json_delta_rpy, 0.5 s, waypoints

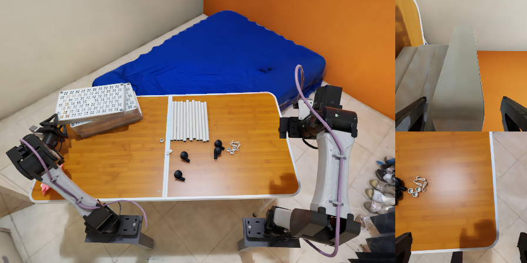R 274 -354 313, 47 0 -88, -2 -100 -1, 90. L 432 634 125, 100 2 -4, 4 0 100, 64. Camera -137 -37 947, 53 2 -85, 2 -100 -1

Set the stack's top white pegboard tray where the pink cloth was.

{"right": {"position": {"x": 0.0, "y": 0.1, "z": 0.1}}, "left": {"position": {"x": 0.9, "y": 0.2, "z": -4.1}, "rotation": {"roll": -0.9, "pitch": 0.5, "yaw": 0.4}, "grip": 0.72}}
